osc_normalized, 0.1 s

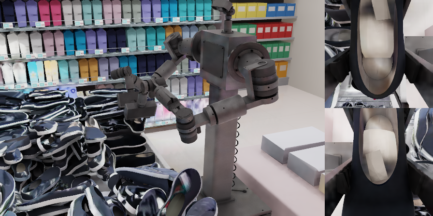R 480 -41 343, 1 47 -88, 100 -1 0, 53. L 480 13 340, 0 -48 -88, -100 1 0, 56. Camera 943 1675 1068, -32 -88 -34, -94 34 0

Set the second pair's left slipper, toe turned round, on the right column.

[0.000, 0.000, 0.000, 0.000, 0.000, 0.000, 0.75, -0.001, 0.001, 0.002, 0.000, 0.000, 0.000, -0.96]
